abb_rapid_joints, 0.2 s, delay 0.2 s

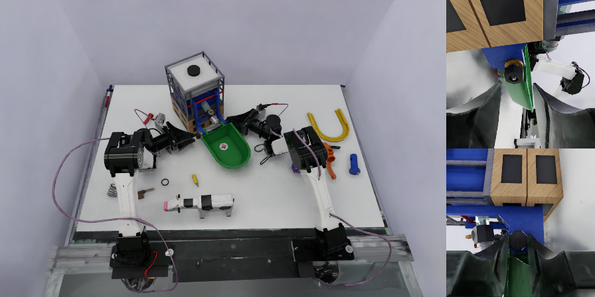R joints 17 152 85 67 -37 91, 530 -12 60, 59 81 1, 1 0 -100, 22. L joints 0 137 56 78 61 -80, 441 153 64, 51 -86 -1, -12 -9 99, 40. Camera -169 60 981, 52 -3 -86, -3 -100 2
T_ROB_R: MoveAbsJ [16.9,151.6,84.7,66.7,-36.8,90.6], vmax, fine, tool0;
T_ROB_R: g_MoveTo 21.9;
T_ROB_L: MoveAbsJ [0.2,136.6,56.2,78.0,60.9,-79.6], vmax, fine, tool0;
T_ROB_L: g_MoveTo 40.0;

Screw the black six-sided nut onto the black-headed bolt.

T_ROB_R: g_MoveTo 0.0;
T_ROB_L: MoveAbsJ [-0.2,138.3,57.3,80.0,60.4,-79.4], vmax, fine, tool0;
T_ROB_L: g_MoveTo 40.3;
